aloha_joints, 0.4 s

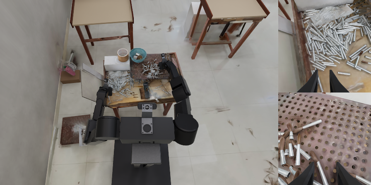R joints -59 10 38 -25 -35 15 36, 716 -174 83, 62 25 -75, 36 -93 -1, 33. L joints 3 -26 -1 110 27 2 -66, 428 290 125, 69 -9 -71, -14 -99 0, 17. Camera -192 47 1263, 46 -1 -89, 0 -100 1
[0.057, -0.450, -0.026, 1.917, 0.468, 0.039, -1.148, 0.17, -1.024, 0.177, 0.668, -0.435, -0.615, 0.263, 0.636, 0.33]

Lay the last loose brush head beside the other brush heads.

[0.057, -0.450, -0.026, 1.917, 0.468, 0.039, -1.148, 0.18, -1.021, 0.176, 0.669, -0.435, -0.615, 0.262, 0.640, 0.23]
